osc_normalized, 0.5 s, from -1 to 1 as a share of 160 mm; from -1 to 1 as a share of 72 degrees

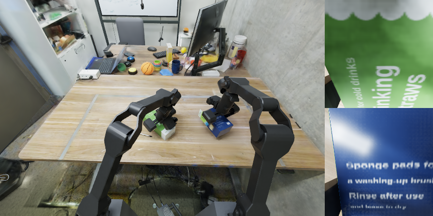R 419 -254 75, 5 4 -100, 43 -90 -1, 80. L 431 59 30, 22 25 -94, -71 70 2, 86. Camera -46 24 646, 69 1 -72, 2 -100 0

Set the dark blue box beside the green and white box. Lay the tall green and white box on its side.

[0.024, 0.193, -0.016, 0.000, 0.000, 0.014, -0.76, -0.021, -0.023, 0.204, 0.000, 0.000, 0.000, -0.99]
